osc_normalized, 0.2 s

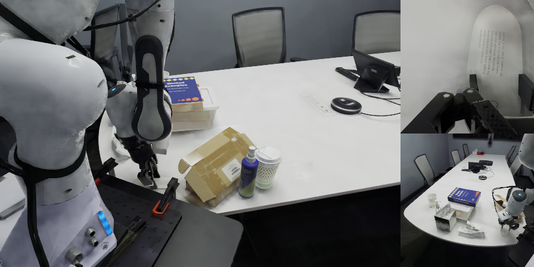R 333 37 12, 9 -22 -97, -94 -34 -1, 48. Camera -231 -366 674, 76 32 -57, 39 -92 0

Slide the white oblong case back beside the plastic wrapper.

[0.021, -0.018, -0.003, -0.004, 0.003, 0.028, 0.83]
